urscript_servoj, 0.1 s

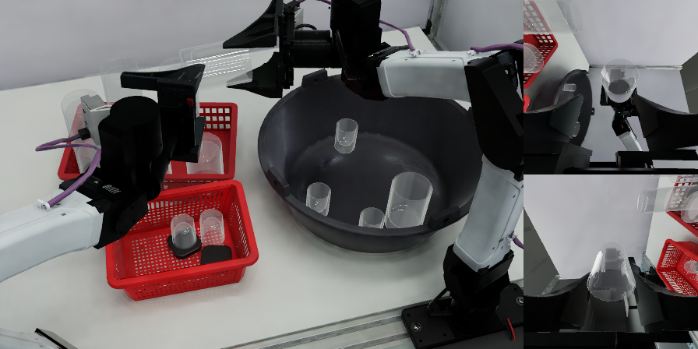R joints 19 91 60 28 -53 90, 339 -22 300, 31 95 -3, -5 -2 -100, 66. L joints -48 63 37 22 -27 -90, 297 46 281, 93 -36 -7, 5 -6 100, 90. Camera -434 140 885, 67 -18 -72, -26 -97 0
servoj([0.3300, 1.5845, 1.0455, 0.4928, -0.9263, 1.5757]) # right
rq_move(70) # right
servoj([-0.8327, 1.1074, 0.6525, 0.3849, -0.4654, -1.5676]) # left
rq_move(1) # left

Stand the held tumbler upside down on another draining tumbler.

servoj([0.3300, 1.5671, 1.0556, 0.4934, -0.9178, 1.5752]) # right
rq_move(187) # right
servoj([-0.7583, 1.2326, 0.7382, 0.4932, -0.3458, -1.5769]) # left
rq_move(0) # left
